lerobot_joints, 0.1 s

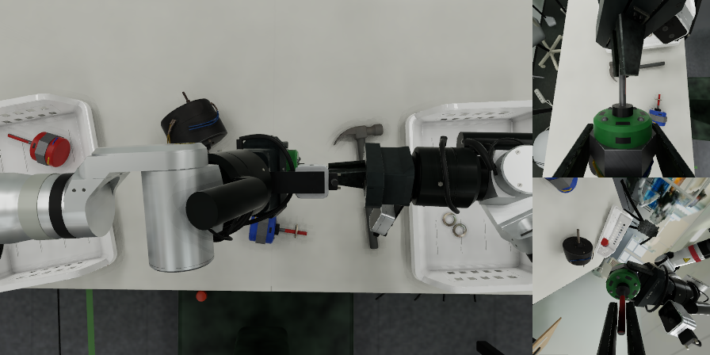R joints -30 -57 28 -91 -141 61 45, 319 -104 307, 2 98 -17, -56 15 82, 9. L joints -79 50 -63 -119 64 65 92, 318 -17 299, 15 -45 -88, -99 -5 -14, 70. Camera 303 -3 896, 1 1 -100, 2 -100 -1
{"right_j1.pos": -29.6, "right_j2.pos": -56.9, "right_j3.pos": 27.7, "right_j4.pos": -90.8, "right_j5.pos": -140.6, "right_j6.pos": 60.9, "right_j7.pos": 44.6, "right_grip.pos": 10, "left_j1.pos": -79.0, "left_j2.pos": 50.4, "left_j3.pos": -63.3, "left_j4.pos": -119.4, "left_j5.pos": 64.0, "left_j6.pos": 65.0, "left_j7.pos": 91.6, "left_grip.pos": 79}

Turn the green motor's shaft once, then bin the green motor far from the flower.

{"right_j1.pos": -32.4, "right_j2.pos": -60.4, "right_j3.pos": 33.5, "right_j4.pos": -91.1, "right_j5.pos": -145.9, "right_j6.pos": 59.1, "right_j7.pos": 67.0, "right_grip.pos": 0, "left_j1.pos": -77.5, "left_j2.pos": 50.4, "left_j3.pos": -65.6, "left_j4.pos": -125.2, "left_j5.pos": 52.3, "left_j6.pos": 66.1, "left_j7.pos": 85.2, "left_grip.pos": 62}
